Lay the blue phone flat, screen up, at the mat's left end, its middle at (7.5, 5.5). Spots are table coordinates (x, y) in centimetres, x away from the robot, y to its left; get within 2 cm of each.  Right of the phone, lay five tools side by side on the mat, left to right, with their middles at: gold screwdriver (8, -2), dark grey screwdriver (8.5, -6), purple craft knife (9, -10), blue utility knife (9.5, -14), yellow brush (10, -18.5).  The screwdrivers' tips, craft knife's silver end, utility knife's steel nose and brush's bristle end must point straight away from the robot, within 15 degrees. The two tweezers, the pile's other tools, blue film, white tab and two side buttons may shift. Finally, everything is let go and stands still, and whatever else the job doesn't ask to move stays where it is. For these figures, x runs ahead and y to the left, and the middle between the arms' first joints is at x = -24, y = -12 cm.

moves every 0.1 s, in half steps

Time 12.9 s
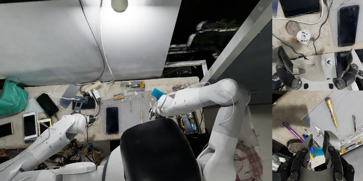C571 R517827319478597496410481539022e582704316 L424809316502594535600500494125e375725238

R452518505507466483500e389492517
R452518507507468483500e384490508
R474512507506480489500
R478510508504482491500 Le501508494
R477512504504480489500 Le501508494
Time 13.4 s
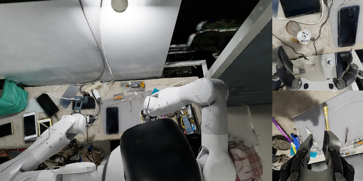C571 R508830320490600497402491517022e562703318 L424809316502594535600500494125e375726238

R471512505506480491500e424492492
R481506503503488494500e439486488
R490504508503490493500
R490504508503490493500
R487506504503490494500
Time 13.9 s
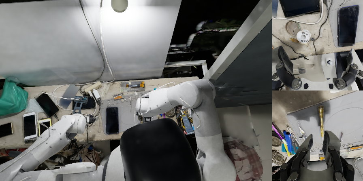C571 R504832321497600499400497506022e550703316 L424809316502594535600500494125e375726238

R487506502503492496500
R487506502501490496500e469498492
R487504502501490496500e467498490
R491504506503492494500
R495502505
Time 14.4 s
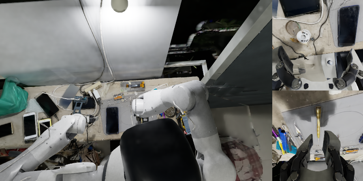C571 R501833321500600500400500498022e544703314 L424809316502594535600500494125e375726237

hold
hold
hold
R500526498
R501552496
R501552494
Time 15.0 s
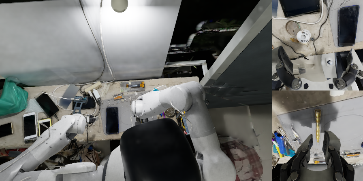C571 R501839320501600500400501498022e542707315 L424809316502594535600500494125e375726237

R500540498
R500524502
R500516500
R500508500502502502478
R500502500502502502478
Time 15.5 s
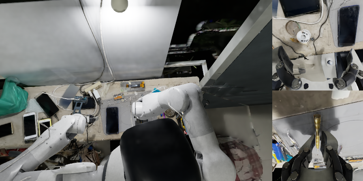C571 R501844321500600501400500498009e541712315 L424809316502594535600500494125e375726237

R502500498500500500489
R500500498498500500494
R500500498498500500494
R500500500500500500494
R500486500
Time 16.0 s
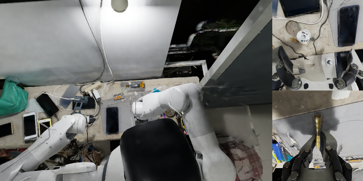C571 R501843320500600501400500498007e542711315 L424809316502594535600500494125e375726237

R500472500
R490452500
R482442499
R484462499
R494486501
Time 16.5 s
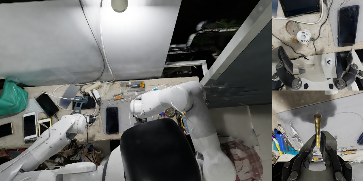C571 R499835321500600501400500499007e542705314 L424809316502594535600500494125e375726237

hold
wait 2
R470494498
R440490497500498500494
R443492497
R446502496
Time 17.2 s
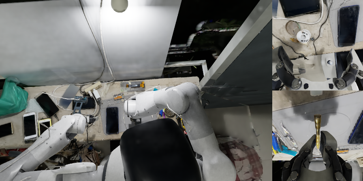C571 R491833320501600501400501498007e537706312 L424809316502594535600500494125e375726237

R438510496500496500494
R426510494
R447508498
R464516499500498502494
R472524497
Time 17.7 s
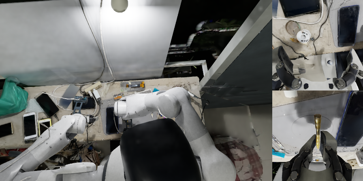C571 R479836319500600501400500495007e530712310 L424809316502594535600500494125e375726237

R476526497500498500494
R482520499
R485516501
R493508503502498500494
R498502502
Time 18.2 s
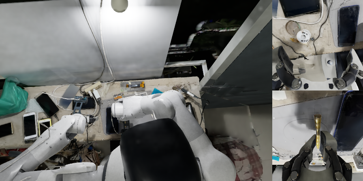C571 R475840319500600501400500494007e526716308 L424809316502594535600500494125e375726237

R498500502
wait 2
R496506499498498508494
R496512499497498514494
R502514498498498512494
R504512499498498508494
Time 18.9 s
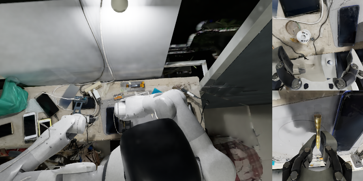C571 R474841319492600500401492492007e527716309 L424809316502594535600500494125e375726237

R504512499
R504514501499500504494
R500510502
R504504503500500500514
R502500500500500500513
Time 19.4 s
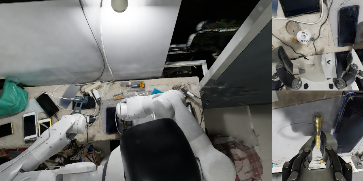C571 R474844319489599499401489492013e526716308 L424809316502594535600500494125e375726237

R502500500500500500510
hold
hold
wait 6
R502484500
R504468501500500498500
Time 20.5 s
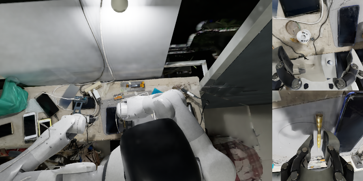C571 R475842319490599499401490492018e527714308 L424809316502594535600500494125e375726237

R520450502501500496500
R537440499501498496500e551454522
R557452501501498496500e568462529
R560466495
R568476495498500498500
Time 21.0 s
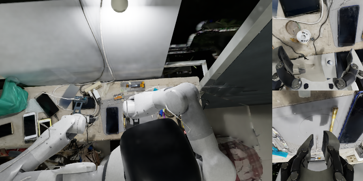C571 R485832319492600500401492491018e537705312 L424809316502594535600500494125e375726237

R543484500
R544492502501500496500
R559494499e546488513
R577494501501498496500e556486515
R547496497
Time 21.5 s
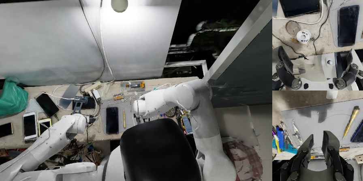C571 R501829318495600499401495490018e547699314 L424809316502594535600500494126e375726237

R545498498
R559500501502500498500
R579500501501500494500
R549500499
R547500501
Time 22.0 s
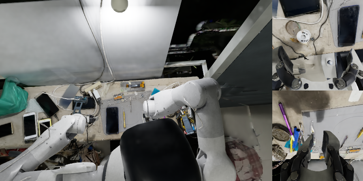C571 R514829318497600500401497490018e554696315 L424809316502594535600500494126e375726237

R559500499500500498500
R573502500
R549502501
R538500501500500498500
R536500501e509490498
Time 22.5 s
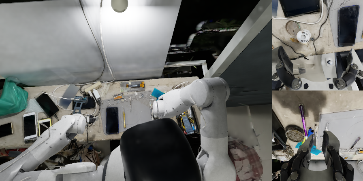C571 R527829318498600500401498490018e560694314 L424809316502594535600500494126e375726237

R536502501
R530502502
R524500501500500498500
R520500500
R514500501
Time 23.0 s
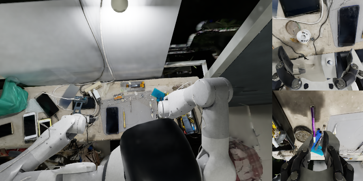C571 R533830318499600500401499490018e562692314 L424809316502594535600500494126e375726237

R512500500
R512500500
R514500501
R512500502
R508500502
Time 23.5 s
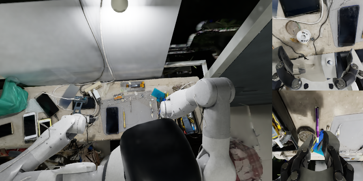C571 R536830318500600500401500490018e563692314 L424809316502594535600500494126e375726237

hold
hold
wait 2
R497524504506498499500
R497546504512498500500
R499556496512500500500
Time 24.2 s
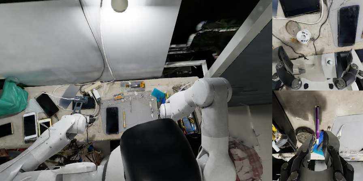C571 R536834319499600505401500489018e562695315 L424809316502594535600500494126e375726237

R501554494510500500500
R499542496
R501532496
R500520502
R500516500
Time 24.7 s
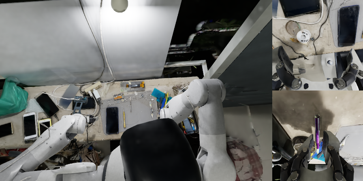C571 R536843318499600510401500489018e560704318 L424809316502594535600500494126e375726237

R498508502500500500482e484504499
R500504502500500500482e484498499
R502500502500500500491
R502500502500500500494
R500500502500500500494
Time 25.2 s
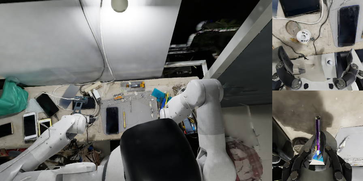C571 R536844318499600509401500489007e558704318 L424809316502594535600500494126e375726237

R500500502500500500494
R500486502
R500472500
R491454496490500500494
R483444495478500498494
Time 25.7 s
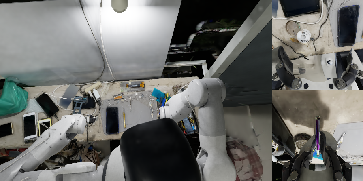C571 R536838317500600503401500489007e559700316 L424809316502594535600500494126e375726237

R485462505488500500494
R490486512
hold
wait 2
R471496501
R444494504
